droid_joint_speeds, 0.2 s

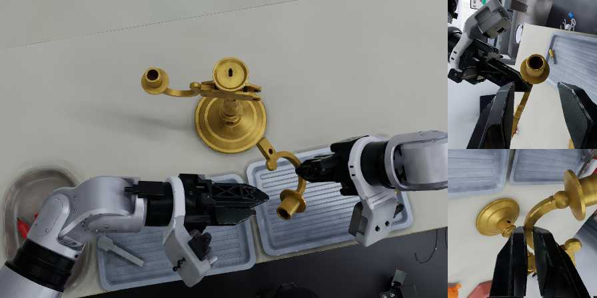R joints -72 -81 49 -13 -20 -52 38, 252 -75 148, 21 58 -79, -21 81 55, 7. L joints -61 61 -47 -1 -10 -53 -40, 218 1 175, -15 -92 -35, -26 38 -89, 37. Camera 142 50 822, 22 -4 -97, -19 -98 0

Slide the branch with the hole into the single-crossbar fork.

[0.02, -0.02, 0.00, -0.02, -0.01, 0.01, -0.02, 1.00, 0.00, 0.00, 0.00, 0.00, 0.00, 0.00, 0.00, 0.53]
